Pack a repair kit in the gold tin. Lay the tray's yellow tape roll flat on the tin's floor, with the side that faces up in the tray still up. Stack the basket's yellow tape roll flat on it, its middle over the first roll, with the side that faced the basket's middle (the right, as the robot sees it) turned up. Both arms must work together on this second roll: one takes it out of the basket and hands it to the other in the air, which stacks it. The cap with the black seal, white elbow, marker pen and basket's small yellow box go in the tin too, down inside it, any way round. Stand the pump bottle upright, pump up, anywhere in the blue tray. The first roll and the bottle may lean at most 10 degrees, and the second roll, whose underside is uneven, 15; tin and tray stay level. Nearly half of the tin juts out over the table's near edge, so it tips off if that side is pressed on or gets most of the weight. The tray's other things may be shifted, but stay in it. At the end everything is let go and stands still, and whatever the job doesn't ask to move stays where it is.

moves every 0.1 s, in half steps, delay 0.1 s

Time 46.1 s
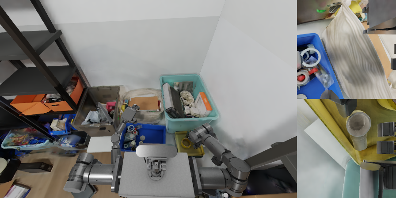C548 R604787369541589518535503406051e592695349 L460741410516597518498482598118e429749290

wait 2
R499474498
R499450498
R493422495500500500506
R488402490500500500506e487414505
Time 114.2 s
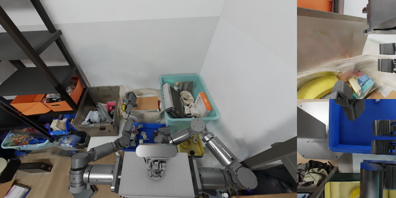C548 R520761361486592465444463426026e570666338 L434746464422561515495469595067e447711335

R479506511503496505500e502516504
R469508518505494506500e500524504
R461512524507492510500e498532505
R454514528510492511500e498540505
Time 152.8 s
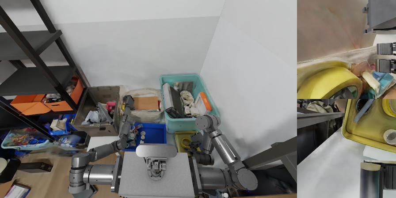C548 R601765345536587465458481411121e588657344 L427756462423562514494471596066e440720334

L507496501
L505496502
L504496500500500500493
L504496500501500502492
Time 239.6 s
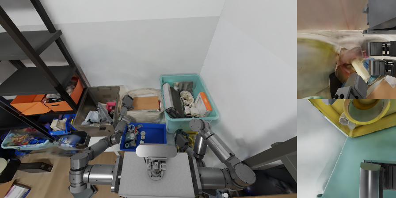C548 R577760359579554531528513405120e582674345 L428763469446581522494470595018e427718342

L502504499
L502504499
L502504499
hold
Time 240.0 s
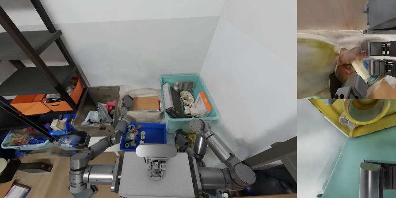C548 R577760359579554531528513405120e582674345 L428763469445581522494470595018e427718342

L501504497
L501504497
L501504497
L502504499
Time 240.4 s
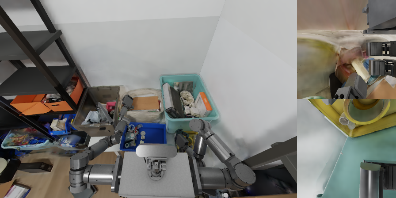C548 R577760359579554531528513405120e582674345 L428763469446581522494470595018e427718342

L502504499
L502504499
L501504497
L501504497
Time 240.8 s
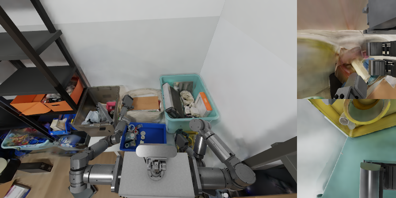C548 R577760359579554531528513405120e582674345 L428763469446581522494470595018e427718342

L501504497
hold
L500504500
L502504499
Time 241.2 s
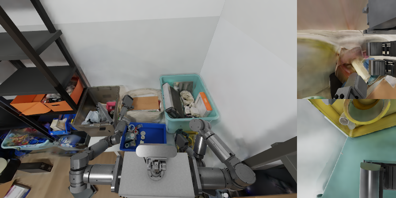C548 R577760359579554531528513405120e582674345 L428763469446581522494470595018e427718342

L502504499
L501504497
L501504497
L501504497
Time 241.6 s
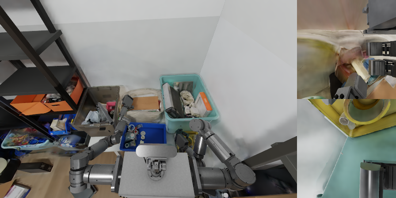C548 R577760359579554531528513405120e582674345 L428763469446581522494470595018e427718342

L502504499
L502504499
L502504499
L501504497
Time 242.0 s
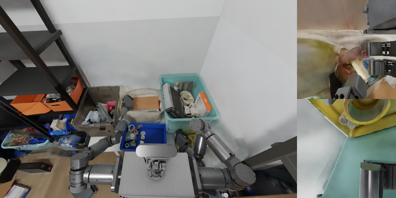C548 R577760359579554531528513405120e582674345 L428763469445581522494470595017e427718342

L501504497
L501506497
L502504499
hold
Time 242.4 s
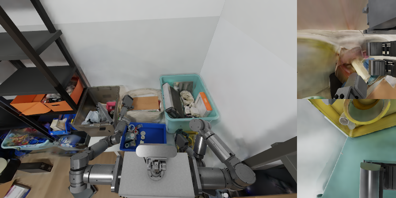C548 R577760359579554531528513405120e582674345 L428763469446581522494470595018e427718342

L500504496
L501504493
L499504494
L500504496
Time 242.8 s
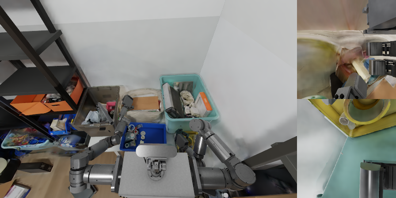C548 R577760359579554531528513405120e582674345 L428763468446581522494470595018e427719341

L502504495
L501504493
L501504493
L501504493
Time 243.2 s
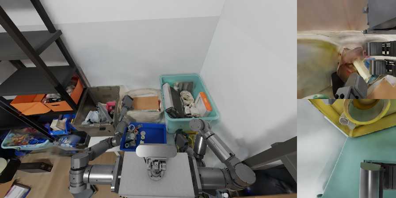C548 R577760359579554531528513405120e582674345 L428763468446581522494470595018e427721340

L502504495
L502504495
L501504493
L501504493
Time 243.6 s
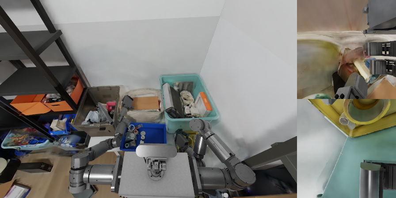C548 R577760359579554531528513405120e582674345 L428763467446581522494470595018e428723338

L500506496
L502504499
L502504499
L504504498
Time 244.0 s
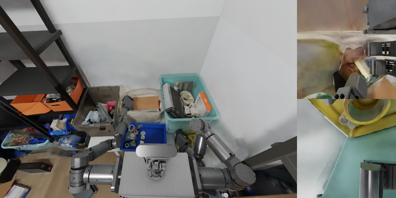C548 R577760359579554531528513405120e582674345 L428763466446581522494470595018e428724338

L501504497
L501504497
L502504499
L502504499
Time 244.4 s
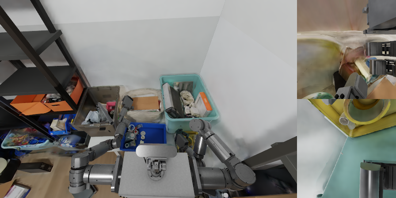C548 R577760359579554531528513405120e582674345 L428763466446581522494470595018e428724337

L501504497
L501504497
L502504499
L502504499
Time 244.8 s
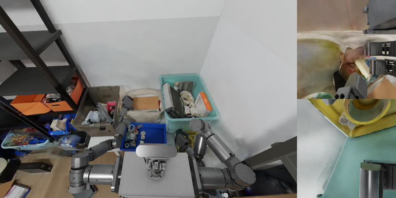C548 R577760359579554531528513405120e582674345 L428763466446581522494470595018e428724337

L502504499
L501504497
L502494504
L502484508
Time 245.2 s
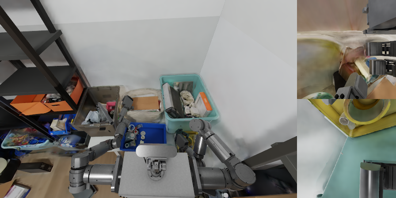C548 R577760359579554531528513405120e582674345 L428763466446581522494470595018e428724338

L501488511500500500508
L499496512501500502508
L501498511
L501496511
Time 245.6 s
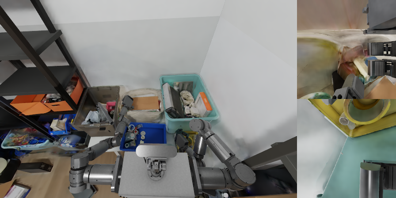C548 R577760359579554531528513405120e582674345 L428764468446582520494472596022e427721340

L500498509
L499498507
L501496506
L500498504
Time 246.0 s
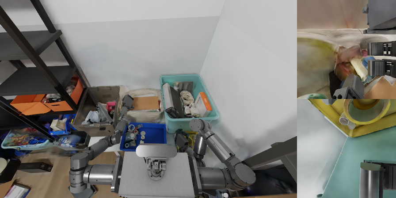C548 R577760359579554531528513405120e582674345 L429763469447582520494473596022e427717343

L500502504
L500502504
L502502504
L501502502
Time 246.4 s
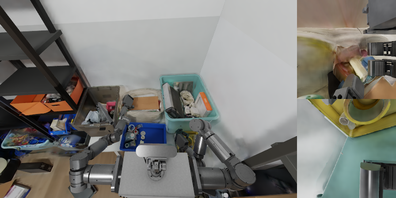C548 R577760359579554531528513405120e582674345 L429764470446582520494473596022e427714345

L499502503
L499502503
L501502502
L500504500
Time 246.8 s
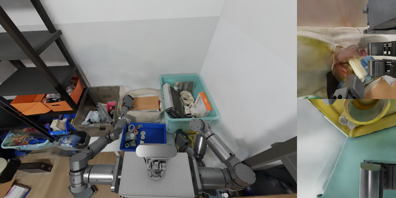C548 R577760359579554531528513405120e582674345 L429764470446582521494472596022e426711347

L500504500e494494505
L498504501
L500504500
hold
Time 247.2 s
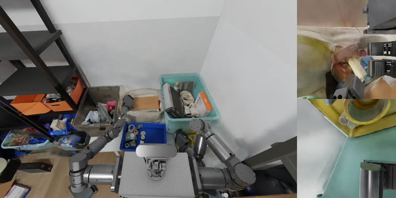C548 R577760359579554531528513405120e582674345 L429764471447582521494471596022e425708349

hold
hold
hold
hold
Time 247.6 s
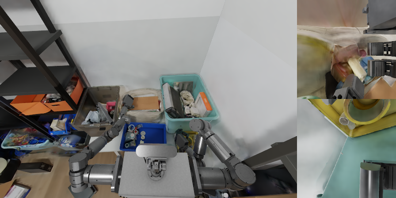C548 R577760359579554531528513405120e582674345 L429764471447582521494471596022e424708349

hold
L498498501
L496496500
L494498501
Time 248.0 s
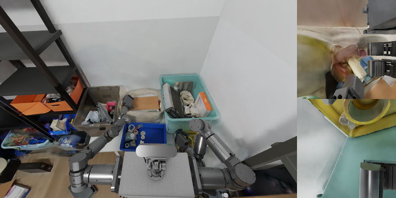C548 R577760359579554531528513405120e582674345 L429764471447582521494472596022e424707349

L494500501e488490506
L496500500e485486510
L496498500
hold
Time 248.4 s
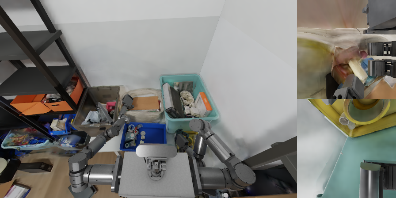C548 R577760359579554531528513405120e582674345 L428764471447582521494472596022e423706350

hold
hold
hold
L500502500499500498495
L500502500499500498495
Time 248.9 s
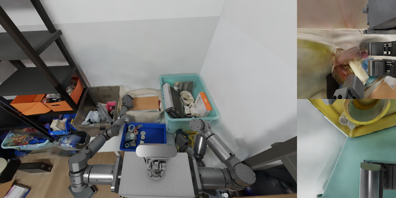C548 R577760359579554531528513405120e582674345 L428764471447582521494472596022e422706350

L500502500500500500493
hold
hold
hold
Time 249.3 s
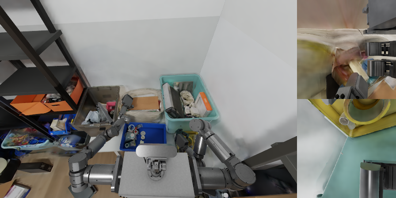C548 R577760359579554531528513405120e582674345 L428764471447582521494472596014e423706350

hold
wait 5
L500500500500500500495
L500500500500500500495
hold
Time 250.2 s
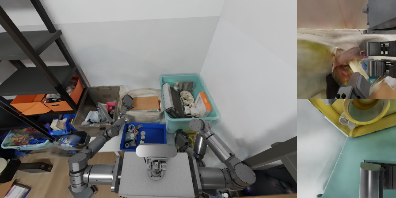C548 R577760359579554531528513405120e582674345 L428764471447582521494472596010e422706350

hold
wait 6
L500500496
L501500493
L498498496
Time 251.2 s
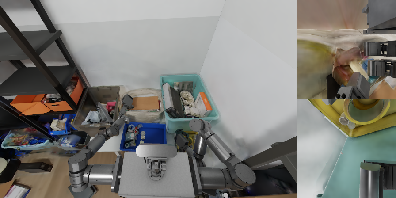C548 R577760359579554531528513405120e582674345 L428764471446582521494471596010e421705351

L500500496
L500502496
L500500496
L500500496
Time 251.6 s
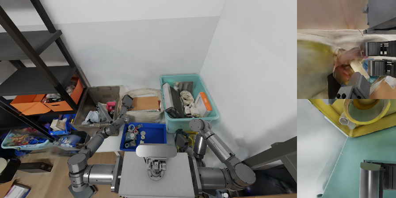C548 R577760359579554531528513405120e582674345 L427764470447582521494471596010e420701352

L500500496
L502502495
L502502495
L500502496
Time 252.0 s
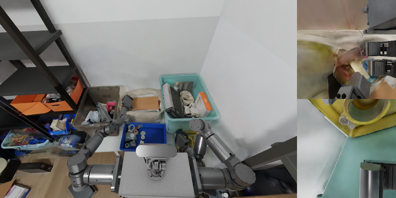C548 R577760359579554531528513405120e582674345 L427764469447582522494471595010e419699353

L500500496
L502500495
L502502495
L500502496
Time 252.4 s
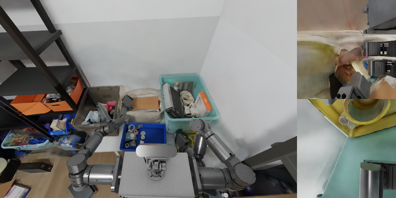C548 R577760359579554531528513405120e582674345 L427763468447582522494471595010e418698354

hold
hold
hold
hold
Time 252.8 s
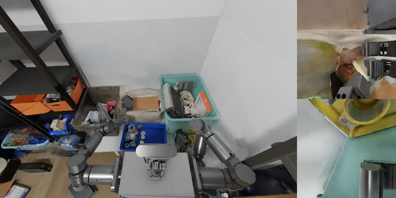C548 R577760359579554531528513405120e582674345 L427764467447582521494471596010e418697354

L501492502500500500506
L502482504500500500506
L502486504500502500511
L500494504500502500509
L498498505501502502505
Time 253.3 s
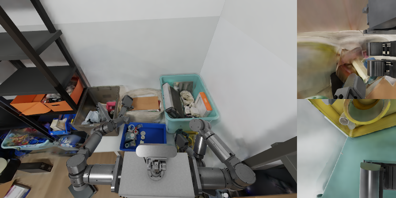C548 R577760359579554531528513405120e582674345 L428763467447582521494472596018e417695354

L501498506
L501498506
L500498504
L500498504499502503500e495500503
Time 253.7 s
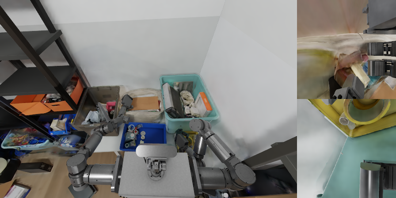C548 R577760359579554531528513405120e582674345 L427762469446582521495472596022e417696354

hold
L500498504
L500500504
L500502504
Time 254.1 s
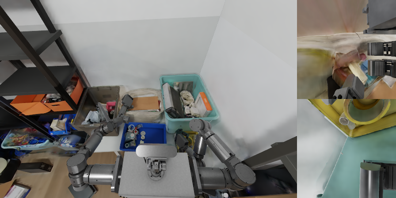C548 R577760359579554531528513405120e582674345 L428762469446581521497472596022e417697354

hold
hold
hold
hold
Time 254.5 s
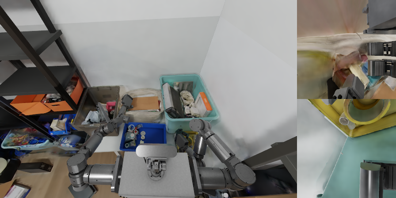C548 R577760359579554531528513405120e582674345 L427763470446581521496472596022e417698354

hold
L503500501
L503502501502498499500
L504504500
L505504502
L504504503
